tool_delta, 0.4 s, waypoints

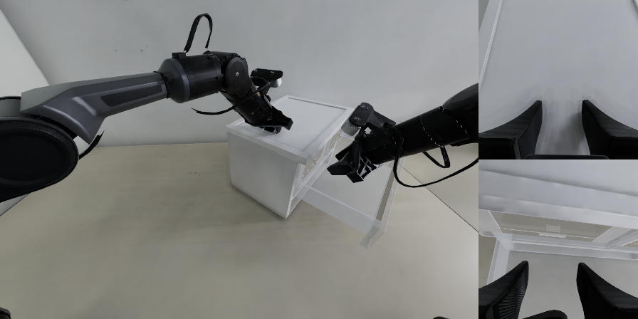R 225 269 326, -41 77 49, 66 -12 74, 45. L 76 218 432, 47 72 51, 73 0 -69, 39. Camera 462, -3 61 79, 100 4 0

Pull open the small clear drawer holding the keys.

R519498534501501500496 L490499506500496500499
